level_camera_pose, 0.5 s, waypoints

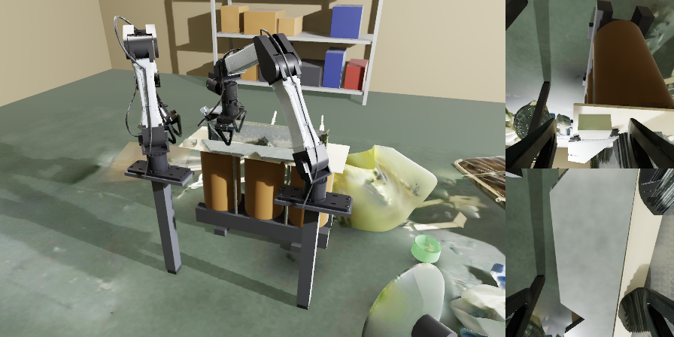R -73 499 1137, 4 100 7, 32 -8 95, 97. L -295 537 1209, 46 88 -10, 19 1 98, 63. Camera 986, 0 49 87, 100 0 0
R482625534504600507532492595097 L426634552546588490519501598063

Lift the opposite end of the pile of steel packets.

R482633535504600506532493594098
